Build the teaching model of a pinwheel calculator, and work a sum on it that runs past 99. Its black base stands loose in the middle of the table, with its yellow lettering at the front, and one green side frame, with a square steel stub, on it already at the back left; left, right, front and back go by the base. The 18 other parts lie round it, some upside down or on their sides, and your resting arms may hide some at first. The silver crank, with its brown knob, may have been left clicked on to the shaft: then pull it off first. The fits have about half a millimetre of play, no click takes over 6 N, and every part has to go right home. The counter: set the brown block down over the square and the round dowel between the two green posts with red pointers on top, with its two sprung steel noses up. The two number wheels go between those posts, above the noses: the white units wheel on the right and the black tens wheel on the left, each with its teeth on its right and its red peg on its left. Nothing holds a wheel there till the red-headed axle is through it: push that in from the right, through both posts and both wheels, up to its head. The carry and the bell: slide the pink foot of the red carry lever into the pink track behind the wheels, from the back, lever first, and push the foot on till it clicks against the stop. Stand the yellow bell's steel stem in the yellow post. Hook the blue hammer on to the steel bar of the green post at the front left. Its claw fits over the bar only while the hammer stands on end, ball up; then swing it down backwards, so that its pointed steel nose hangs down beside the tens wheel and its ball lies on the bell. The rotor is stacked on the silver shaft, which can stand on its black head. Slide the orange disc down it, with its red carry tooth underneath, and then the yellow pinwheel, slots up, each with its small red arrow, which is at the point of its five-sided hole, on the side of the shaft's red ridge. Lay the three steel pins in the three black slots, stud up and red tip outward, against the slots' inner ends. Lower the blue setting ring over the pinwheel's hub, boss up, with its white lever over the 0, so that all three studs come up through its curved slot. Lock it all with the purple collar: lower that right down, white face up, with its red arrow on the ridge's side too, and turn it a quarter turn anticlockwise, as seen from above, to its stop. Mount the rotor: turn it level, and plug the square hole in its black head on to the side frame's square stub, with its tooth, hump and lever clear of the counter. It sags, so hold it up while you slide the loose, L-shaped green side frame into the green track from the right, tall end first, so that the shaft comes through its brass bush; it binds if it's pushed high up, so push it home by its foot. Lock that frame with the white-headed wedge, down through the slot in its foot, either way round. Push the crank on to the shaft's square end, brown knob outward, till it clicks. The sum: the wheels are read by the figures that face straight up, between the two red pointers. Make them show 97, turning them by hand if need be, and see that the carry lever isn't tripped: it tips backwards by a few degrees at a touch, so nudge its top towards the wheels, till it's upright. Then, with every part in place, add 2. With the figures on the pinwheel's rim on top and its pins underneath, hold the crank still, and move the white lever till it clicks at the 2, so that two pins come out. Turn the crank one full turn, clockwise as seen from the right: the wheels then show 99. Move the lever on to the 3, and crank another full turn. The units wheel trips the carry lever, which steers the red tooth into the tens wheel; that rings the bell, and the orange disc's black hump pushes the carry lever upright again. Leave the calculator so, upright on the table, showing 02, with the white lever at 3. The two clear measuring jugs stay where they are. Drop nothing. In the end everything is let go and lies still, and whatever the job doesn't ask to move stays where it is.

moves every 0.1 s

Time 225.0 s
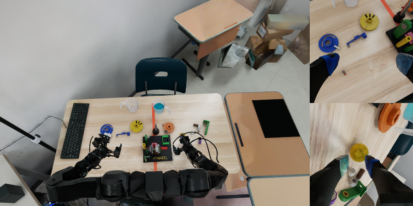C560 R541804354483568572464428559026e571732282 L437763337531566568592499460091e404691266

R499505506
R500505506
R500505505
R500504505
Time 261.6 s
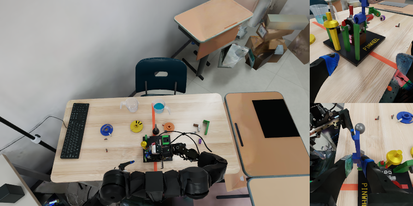C560 R483773316413549496496502600012e571728292 L473788305575513565566498425091e426733248

R500502499
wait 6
R500501498
R501501497
R501501499
R500499501
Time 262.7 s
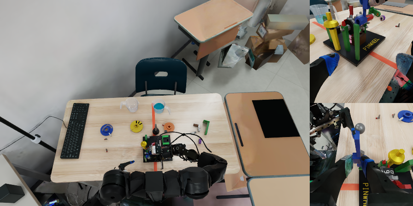C560 R483774316413549496497502600012e571728292 L473788305575513565566498425091e426733248

R500498503
R501498505
R501499502
R501499499
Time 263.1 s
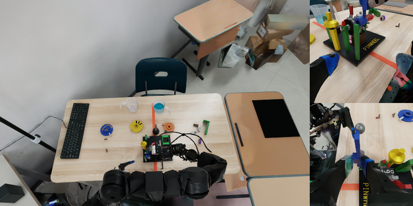C560 R483774316413549496497503600012e571728292 L473788305575513565566498425091e426733248

R500498498
R500497498
R500497500
R501497502
R500498502
R498498502
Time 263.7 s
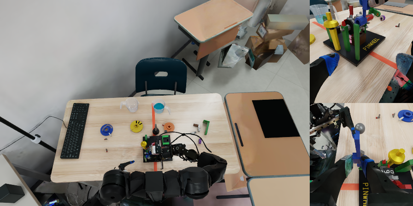C560 R483774316413549496496502600012e571728292 L473788305575513565566498425091e426733248

R499498501
hold
R500498502
R499498501
R500498501
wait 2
R499502500500499500490
R499505500
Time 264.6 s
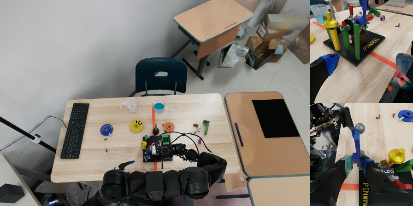C560 R483775316413549495496503600012e571728292 L473788305575513565566498425091e426733248

R500508499
R500508499
R500505500
hold
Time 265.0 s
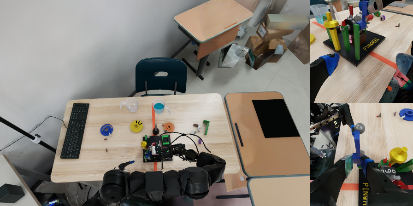C560 R483776316413549495495502600012e570729292 L473788305575513565566498425091e426733248

hold
hold
R500500502493500499490
R500499504486500499490
R500501504486509498514
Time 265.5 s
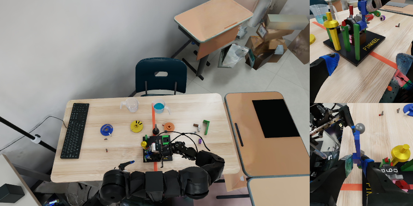C560 R483776317413549491498515599013e569729293 L473788305575513565566498425091e426733248

R500502506487521498500
R499502505486520498500
R498498503485514500492
R497497506486513501492
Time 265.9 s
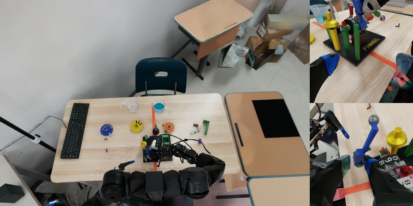C560 R483778319414552503523534591019e569730291 L473788305575513565566498425091e426733248

R497498505486512501495
R497499504485512501500
R496499504485513501500
R497500504485513500500
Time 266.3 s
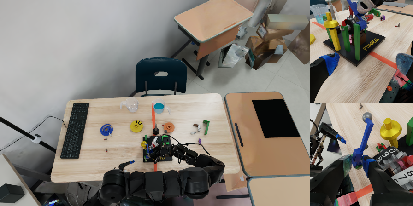C560 R483778321415553506537550579017e569731290 L473788305575513565566498425091e426733248

R498501504485512500500
R498501504486512500500
R497501504486513500500e494509490
R498501503485513500500e493510487
